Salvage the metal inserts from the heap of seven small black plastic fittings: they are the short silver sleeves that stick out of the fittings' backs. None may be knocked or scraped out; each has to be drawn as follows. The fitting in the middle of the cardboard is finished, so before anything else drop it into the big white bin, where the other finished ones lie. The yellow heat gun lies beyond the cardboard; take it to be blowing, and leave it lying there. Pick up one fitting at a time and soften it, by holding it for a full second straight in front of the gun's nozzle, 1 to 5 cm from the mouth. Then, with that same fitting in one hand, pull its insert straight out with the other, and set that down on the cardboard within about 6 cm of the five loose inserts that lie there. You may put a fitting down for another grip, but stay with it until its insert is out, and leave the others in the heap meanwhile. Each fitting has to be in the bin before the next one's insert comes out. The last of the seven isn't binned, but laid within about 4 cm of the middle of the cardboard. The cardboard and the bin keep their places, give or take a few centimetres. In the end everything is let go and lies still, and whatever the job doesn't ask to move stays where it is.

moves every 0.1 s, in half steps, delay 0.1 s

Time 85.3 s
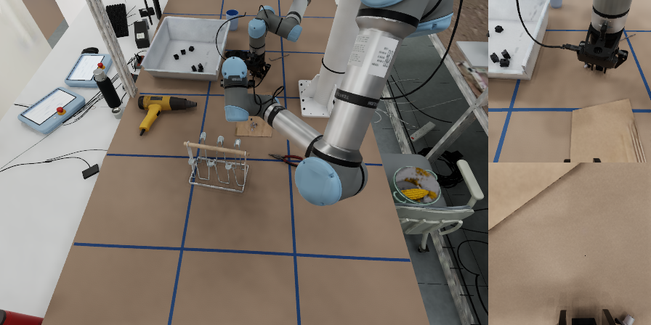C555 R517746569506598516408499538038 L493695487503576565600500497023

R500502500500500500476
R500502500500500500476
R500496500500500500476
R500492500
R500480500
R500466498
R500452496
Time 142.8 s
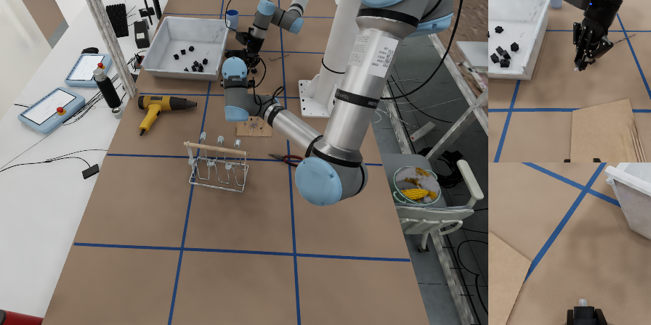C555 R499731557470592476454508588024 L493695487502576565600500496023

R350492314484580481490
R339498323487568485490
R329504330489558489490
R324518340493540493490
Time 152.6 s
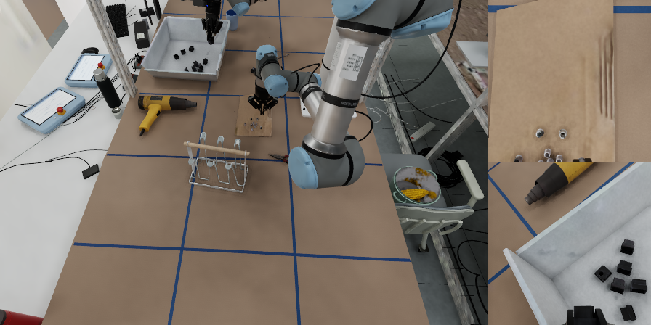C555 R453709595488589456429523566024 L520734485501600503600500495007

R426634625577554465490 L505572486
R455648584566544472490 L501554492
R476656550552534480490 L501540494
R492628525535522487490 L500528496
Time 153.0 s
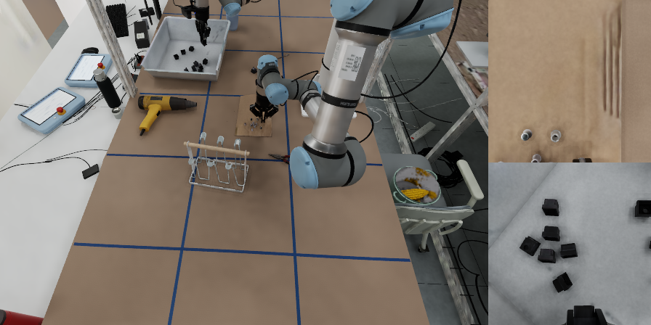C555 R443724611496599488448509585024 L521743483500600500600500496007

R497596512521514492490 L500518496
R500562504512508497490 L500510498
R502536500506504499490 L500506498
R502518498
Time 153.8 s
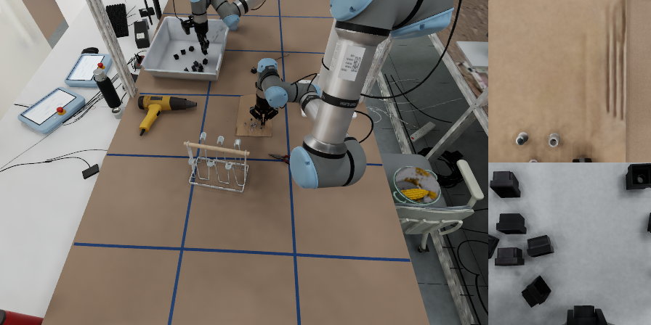C555 R442738613500600500455500589024 L521746483500600500600500496007

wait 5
R500500500500500500514 L500498500500500500514
R500498500500500500513 L500498500500500500509
R500490500500500500513 L500492500500500500509
R500482500500500500513 L500486500500500500509
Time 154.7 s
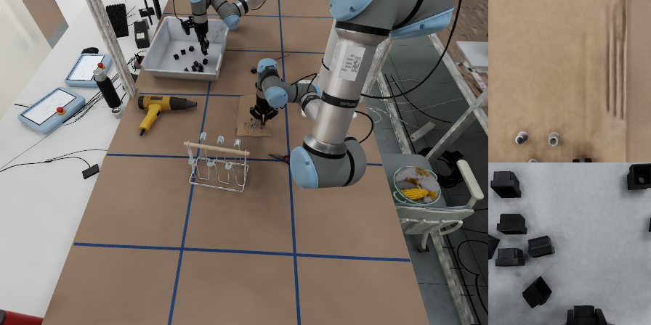C555 R442738613500600500455500589027 L521746482500600500600500496011

R506440498500500500507 L500466500
R510402497 L498450500
R541372485 L498436500
R572354474 L498426500
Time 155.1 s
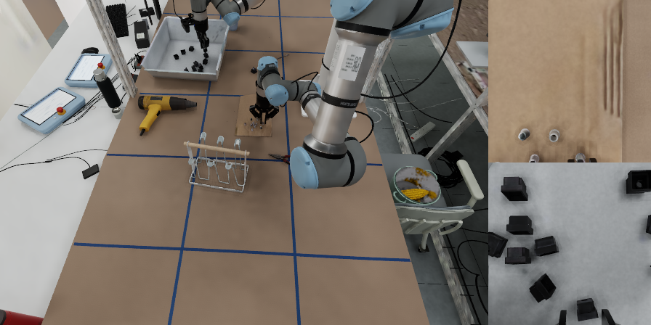C555 R442732612500600500455500589037 L522743482500600500600500496016

R620378452 L490408501506500499500
R657404437 L484390501512500501500
R686440424 L458374506530500499500
R704466417 L437362509546500498500
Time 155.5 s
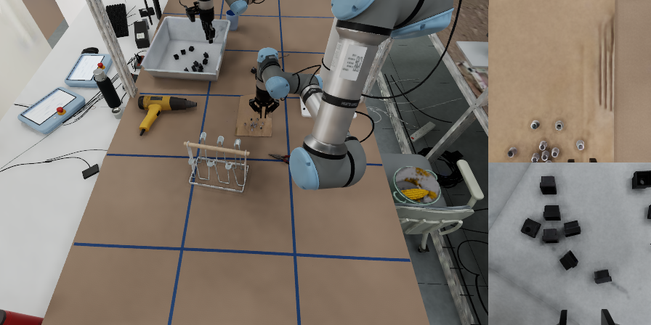C555 R454718607500600500455500589037 L521733483500600502600500496016

R711482412 L413354513562500499507
R715492412 L397348517574500498507
R717500409500488498500 L389348517580500499507
R717506409500476498500 L385348516584500499507
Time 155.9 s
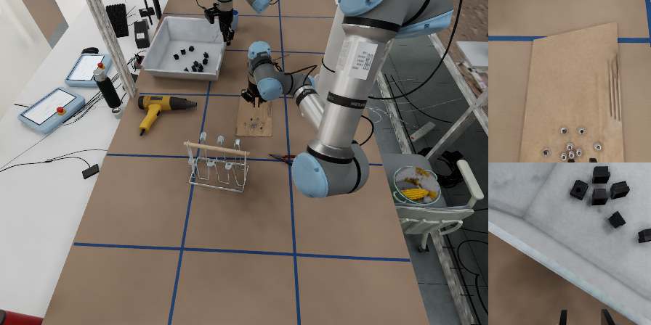C555 R479715596500600500455500589037 L511716485501597525600500497019

R698532419500458498500 L395370513576502498500
R678556427500444500500 L404390508570502498500
R632574447500450500500 L432422504550502498500
R591582464500458500500 L454450500534502499500
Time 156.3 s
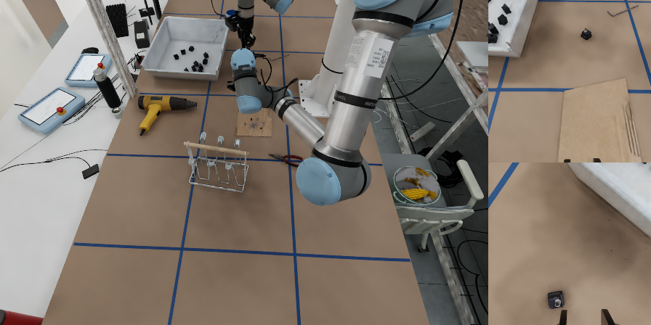C555 R503718586501600500443500582037 L498700487502584555600500497023

R554566479500472500500 L474472498520502500500
R529548490500484500500 L486486499510500499500
R514530497500492500500 L492492501
R506518499 L494496501
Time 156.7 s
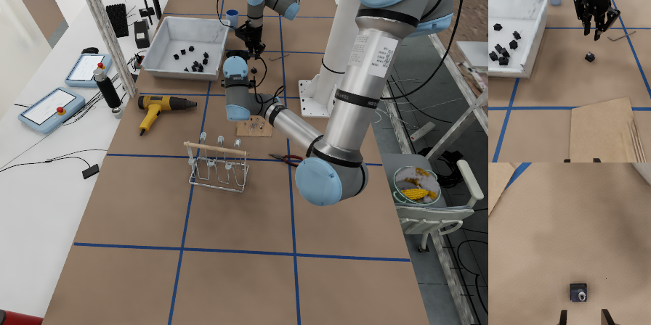C555 R512726582500600500432500573037 L494695487502577564600500496023

R502510502 L496498500
R502506502
R500504502
R500502502
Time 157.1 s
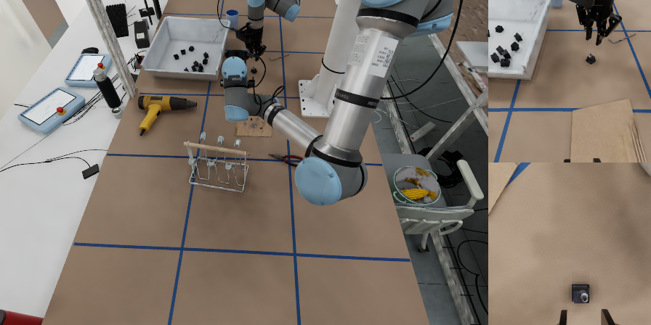C555 R512727582500600500431500572037 L493695487502576564600500497023

hold
hold
hold
hold
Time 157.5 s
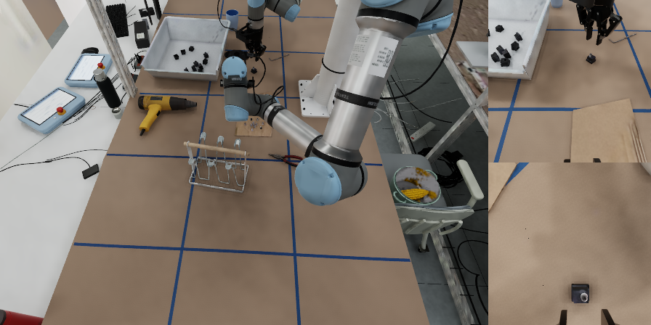C555 R512728582500600500431500572037 L493695487502577564600500497023

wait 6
R500504500
R500510500
R500534500
R500558500
R502578500
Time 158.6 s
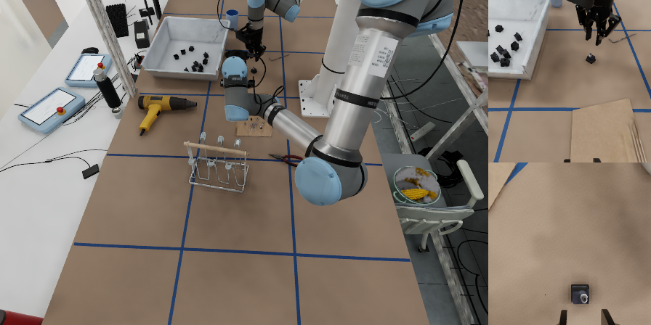C555 R512729582500600500431500572037 L493695487502577564600500497023

R502590502
R502584502
R502576502
R502560502
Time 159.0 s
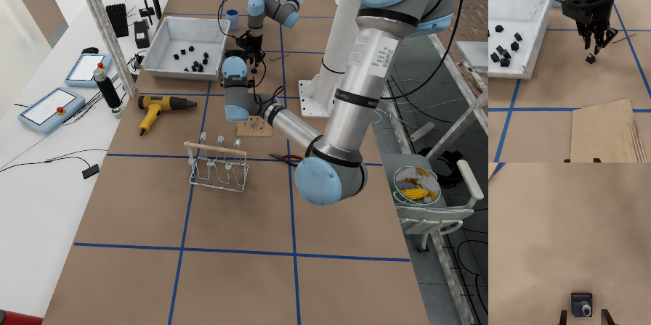C555 R512737582500600500431500572037 L493695487502577564600500497023

R502546502
R502532502
R502520500
R502514500502500500463
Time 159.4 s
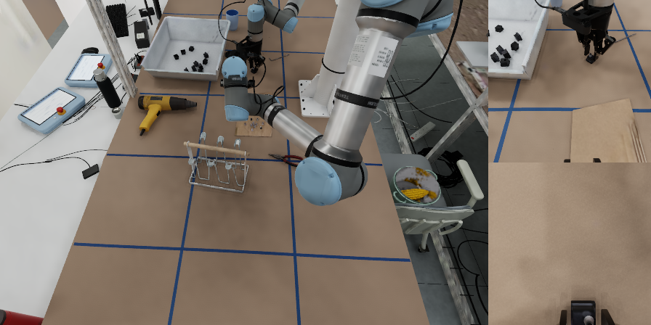C555 R512744582500600500431500572037 L493695487502577564600500497023

R502508500502500500463
R500506500500500500463
hold
R500502500500500500477
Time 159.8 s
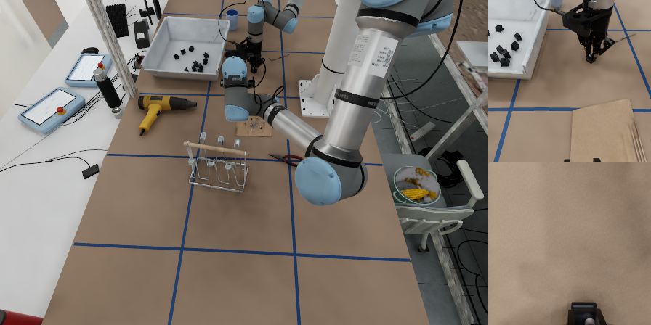C555 R512745582500600501431500572023 L493695487502577564600500497023

R500502500500500500478
R500500500500500500478
hold
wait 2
R500500500500500500515
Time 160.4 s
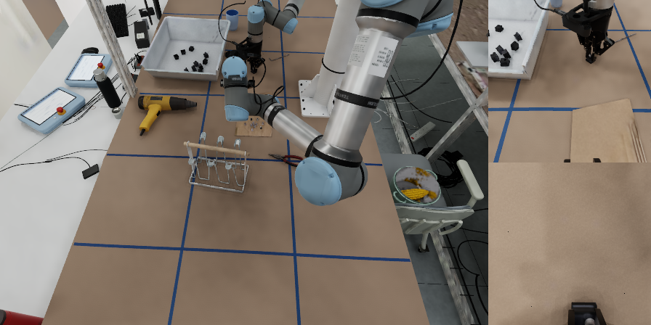C555 R512745582500600500431500572023 L493695487502577564600500497023

R500500500500500500515
R500500500500500500515
R500500500500500500515
R500498500500500500510
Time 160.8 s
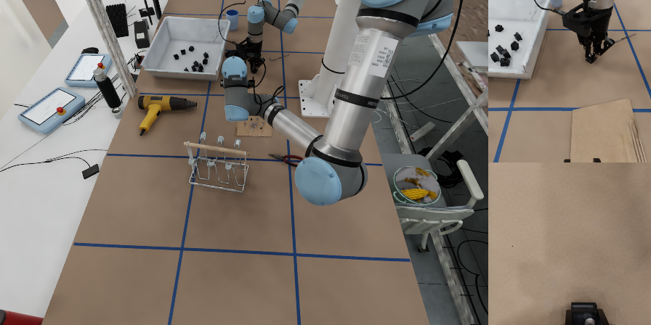C555 R512745582500600500431500572027 L493695487502577564600500497023

hold
R500486500
R500472500
R500444498
R498422500
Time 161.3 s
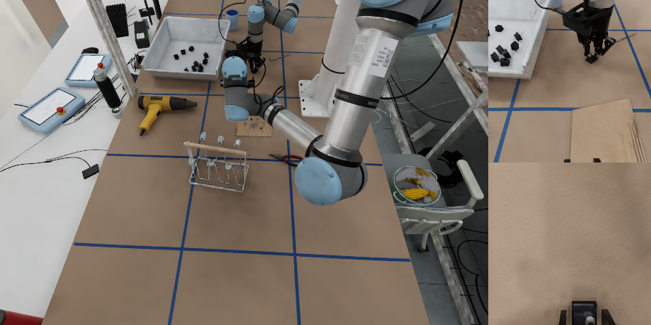C555 R512744582500600501431500572037 L493695487502577564600500497023

R498408500
R498402500
R498418502
R498434502
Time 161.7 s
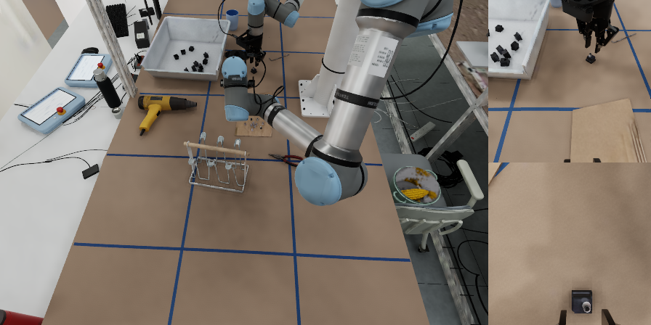C555 R512734582500600501431500572037 L493695487502577564600500497023

R498458502
R500474500
R500486500
R500492500
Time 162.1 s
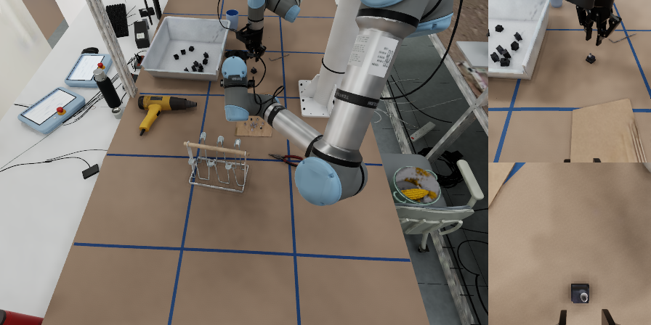C555 R512728582500600501431500572037 L493695487502577564600500497023

R498494500
R498496500
hold
hold
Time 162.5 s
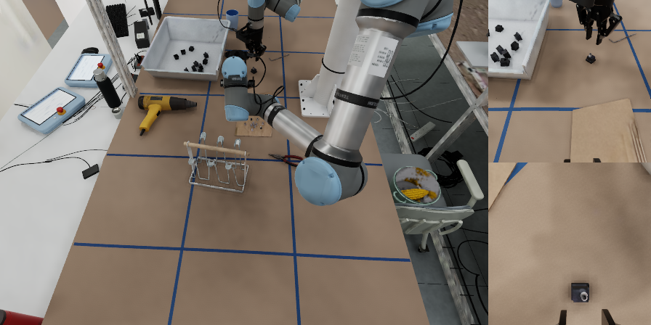C555 R512728582500600500431500572037 L493695487502577564600500497023

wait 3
R500506500
R500512498500502500500
R500536498
R500558500
R500578500
R502590502
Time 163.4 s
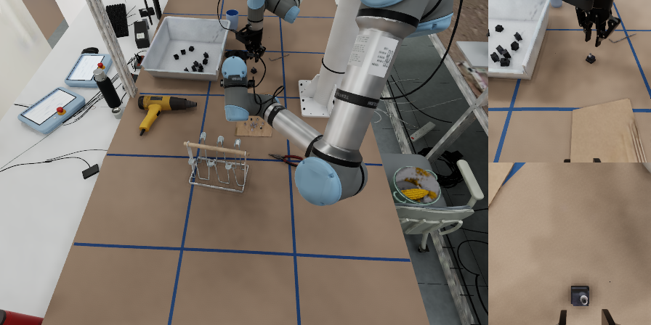C555 R512731582500600500431500573037 L493695487502577564600500497023

R502586502
R502578502
R502562502
R502550502
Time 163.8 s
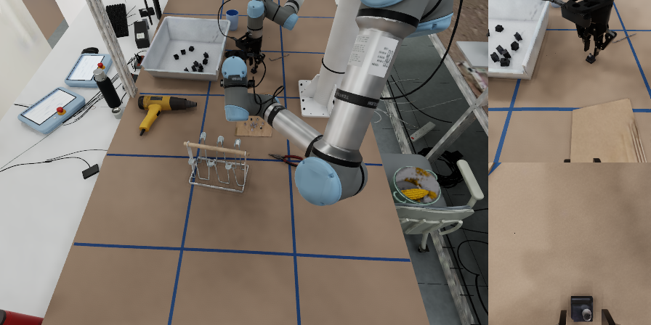C555 R512740582500600500431500573037 L493695487502577564600500497023

R502534502
R502522502
R502514502
R502508500
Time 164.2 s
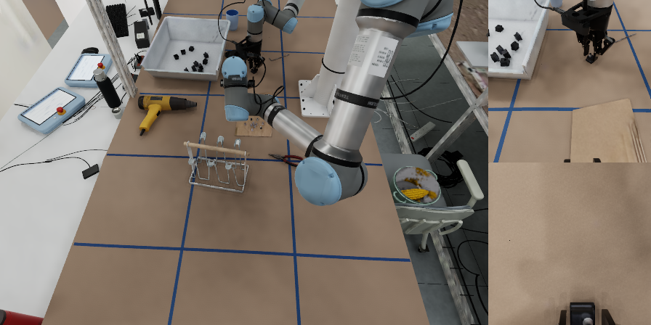C555 R512744582500600500431500573037 L493695487502577564600500497023

R502506500
hold
R502500500502500500463
R502498500502500500463
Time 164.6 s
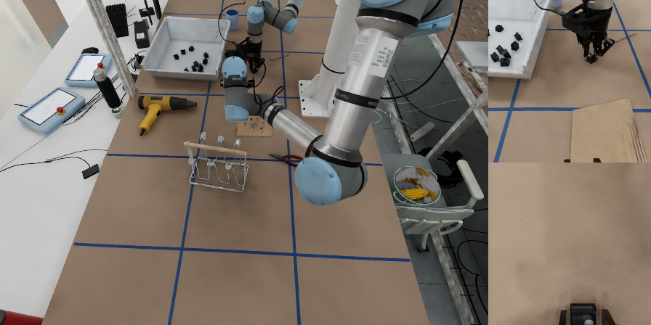C555 R512746582500600500431500573037 L493695487502577564600500497023

R500498500500500500463
hold
R500496500500500500477
R500496500500500500477
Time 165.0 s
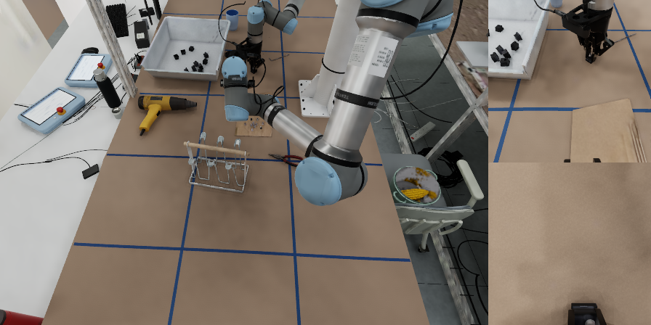C555 R512746582500600501432500573023 L493695487502577564600500497023

R500498500500500500477
hold
R500494500
R500486500
R498472500500502502490
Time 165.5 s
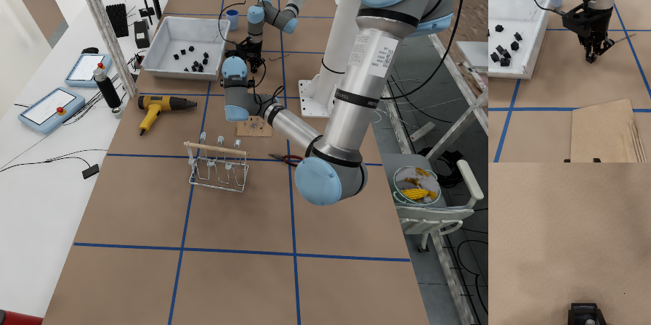C555 R512745582500600501431500573023 L493695487502577564600500497023

R498462502
R496466502497510516490
R496476502494518529490
R494486501488530549490
